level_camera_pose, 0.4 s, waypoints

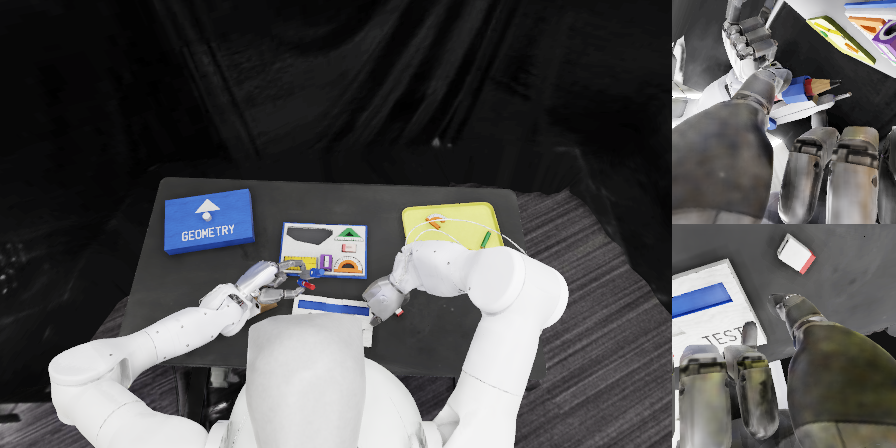R 129 1092 253, 0 100 8, 90 -4 43, 24, tips -44 -80 197, -42 -110 197, -22 -77 99, -3 -78 93, 16 -85 82. L -93 1031 323, 90 43 5, 3 -18 98, 37, tips -50 70 198, -51 117 198, -28 75 100, -8 77 94, 9 86 86. Camera 1154, 0 90 43, 100 0 0
R532773313500600508590496543024t500500500i500500500m500500500r500500500l500500500 L477758331590543505503482598037t500500500i500500500m500500500r500500500l500500500

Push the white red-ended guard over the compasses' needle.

R544775316514598510586483548027 L477758331590543505503482598030
